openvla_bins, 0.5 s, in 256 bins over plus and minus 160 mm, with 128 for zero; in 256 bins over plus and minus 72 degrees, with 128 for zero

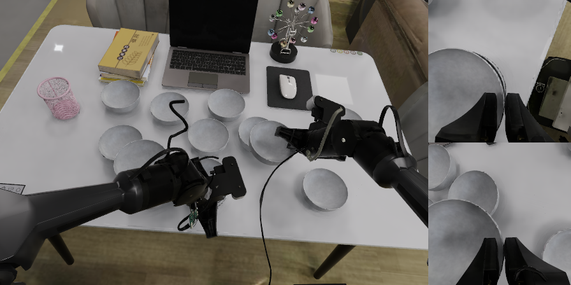R 195 9 667, -18 8 98, 93 35 15, 6. L -7 131 627, 21 35 91, 23 89 -39, 7. Camera 691, 7 -55 -83

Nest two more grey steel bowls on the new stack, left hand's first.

128 128 127 128 128 128 0 128 129 129 128 127 128 0
